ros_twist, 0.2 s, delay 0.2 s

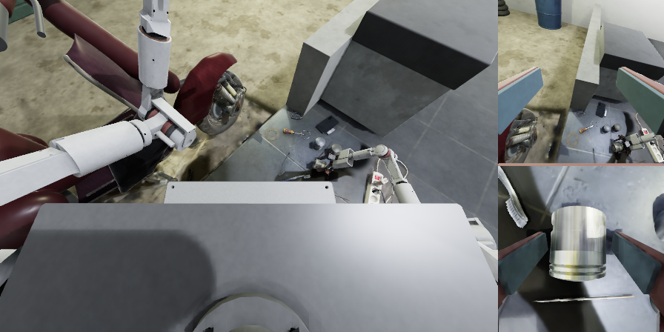R 491 -405 35, 16 45 -88, 94 -34 0, 70. L 721 -57 766, 70 -57 -44, -55 -82 18, 78. Base. Camera 117 1 947, 37 0 -93, 0 -100 0

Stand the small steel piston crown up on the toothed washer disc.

right_twist: {linear: {x: -0.019, y: -0.004, z: -0.012}, angular: {x: 0.61, y: -0.19, z: -0.01}}
right_gripper: {position: 0.068}
left_twist: {linear: {x: 0.000, y: 0.000, z: 0.000}, angular: {x: 0.00, y: 0.00, z: 0.00}}
left_gripper: {position: 0.078}
cmd_vel: {linear: {x: 0.000, y: 0.000}, angular: {z: 0.00}}
